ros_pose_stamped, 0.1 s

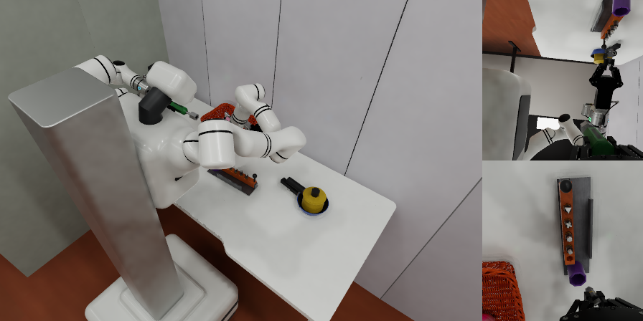R 282 0 162, -3 37 -93, -100 1 3, 12. L 217 177 322, 2 -99 -11, 99 3 -10, 28. Camera -392 -618 1027, 55 43 -72, 62 -79 0
right_pose: {position: {x: 0.2825, y: 0.0005, z: 0.1620}, orientation: {x: -0.689, y: 0.700, z: 0.145, w: 0.123}}
right_gripper: {position: 0.0120}
left_pose: {position: {x: 0.2167, y: 0.1767, z: 0.3219}, orientation: {x: 0.495, y: 0.559, z: -0.491, w: 0.450}}
left_gripper: {position: 0.0281}

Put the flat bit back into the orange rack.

right_pose: {position: {x: 0.2893, y: 0.0079, z: 0.1435}, orientation: {x: -0.706, y: 0.698, z: 0.087, w: 0.075}}
right_gripper: {position: 0.0000}
left_pose: {position: {x: 0.2168, y: 0.1767, z: 0.3221}, orientation: {x: 0.495, y: 0.559, z: -0.490, w: 0.450}}
left_gripper: {position: 0.0005}
